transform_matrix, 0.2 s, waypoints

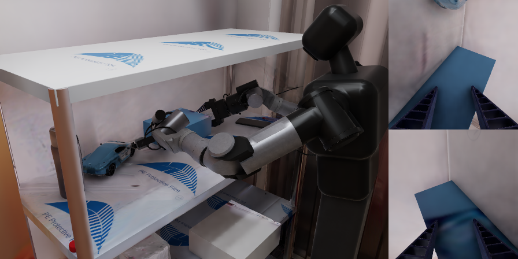R 631 -93 491, 83 33 -45, -48 4 -88, 55. L 653 160 492, 72 -51 -47, 52 -4 85, 54. Camera -204 1081 1027, 55 -75 -38, -81 -59 0
right matrix: 0.270 -0.483 0.833 0.631 -0.944 0.037 0.328 -0.093 -0.189 -0.875 -0.446 0.491; gripper: 0.055
left matrix: 0.450 0.523 0.724 0.653 0.861 -0.038 -0.507 0.160 -0.238 0.852 -0.467 0.492; gripper: 0.054

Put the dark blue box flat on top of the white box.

right matrix: 0.280 -0.482 0.830 0.630 -0.939 0.041 0.340 -0.078 -0.198 -0.875 -0.441 0.493; gripper: 0.054
left matrix: 0.460 0.529 0.714 0.650 0.852 -0.034 -0.523 0.145 -0.252 0.848 -0.466 0.493; gripper: 0.055
